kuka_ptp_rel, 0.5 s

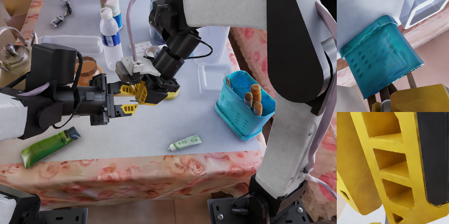R joints 26 107 77 -60 -38 -88, 258 9 161, -28 55 -79, 90 43 -2, 10. L joints -21 69 24 7 38 -116, 246 32 172, 35 -79 -50, 84 4 54, 18. Camera -91 -1 608, 57 -9 -82, -8 -100 6

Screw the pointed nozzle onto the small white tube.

R: GRIP(2.5)
L: PTP_REL {A1 0.09, A2 0.09, A3 0.00, A4 -0.02, A5 0.07, A6 0.07}
L: GRIP(17.5)
